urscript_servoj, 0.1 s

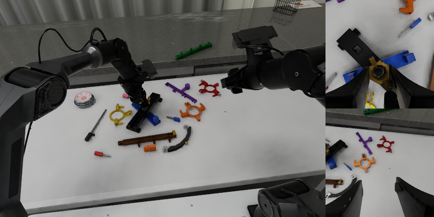R joints 9 48 -46 -1 46 0, 248 -247 245, 69 10 -71, 16 -99 3, 45. L joints -31 125 -106 -21 60 53, 406 1 68, 8 -36 -93, -97 -24 1, 30. Camera -172 -31 582, 72 -4 -70, -9 -99 -4
servoj([0.1492, 0.8350, -0.7971, -0.0096, 0.8016, 0.0081]) # right
rq_move(140) # right
servoj([-0.5470, 2.1893, -1.8446, -0.3593, 1.0488, 0.9218]) # left
rq_move(179) # left

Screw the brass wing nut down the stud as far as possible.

rq_move(141) # right
servoj([-0.5437, 2.2097, -1.8510, -0.3529, 1.0491, 0.9228]) # left
rq_move(253) # left
